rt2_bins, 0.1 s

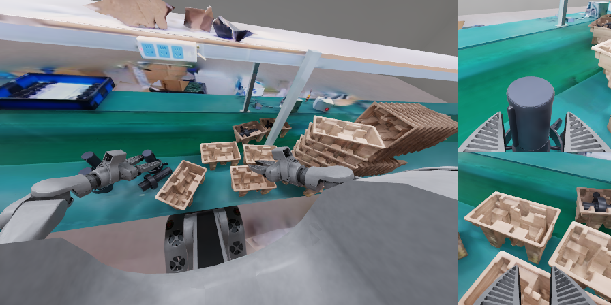R 211 -250 191, 68 29 -67, 39 -92 0, 39. L 364 246 107, 68 -53 -50, -61 -79 0, 77. Base. Head -14 51. Camera -110 11 704, 61 -23 -76, -21 -97 12

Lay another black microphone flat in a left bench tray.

0 128 128 128 128 128 128 173 128 128 128 128 128 128 179 128 128 128 128 128
